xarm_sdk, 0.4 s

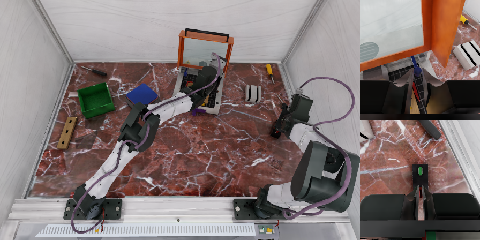R 322 -436 67, 61 -32 -73, -46 -89 2, 6. L 541 -173 109, 83 -49 -26, -51 -86 -1, 15. Camera -120 2 857, 51 -1 -86, 0 -100 1
right.set_servo_cartesian([321.6, -435.5, 66.8, 178.8, -43.3, -26.3])
right.set_gripper_position(53)
left.set_servo_cartesian([540.8, -172.8, 108.6, -178.0, -74.7, -32.9])
left.set_gripper_position(139)

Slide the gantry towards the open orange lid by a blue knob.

right.set_servo_cartesian([319.9, -434.6, 64.3, 179.1, -42.7, -26.5])
right.set_gripper_position(0)
left.set_servo_cartesian([549.1, -177.1, 111.6, -179.9, -75.7, -31.8])
left.set_gripper_position(0)
